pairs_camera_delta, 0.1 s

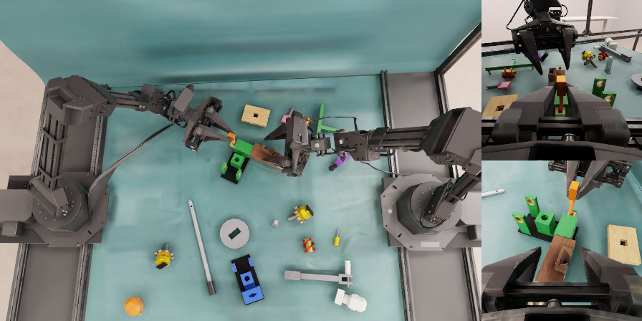R 72 -31 1020, -84 7 54, 11 -95 29, 54. L -30 -67 1016, 89 43 -15, -45 85 -25, 11. Camera 1039, -1 -28 -96

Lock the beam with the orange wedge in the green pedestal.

R: position x=+0 y=+0 z=+0 rotation rx=+0.1 ry=+0.0 rz=+0.0 grip=+1 | L: position x=+0 y=-1 z=-3 rotation rx=+0.3 ry=+0.3 rz=-0.1 grip=-11
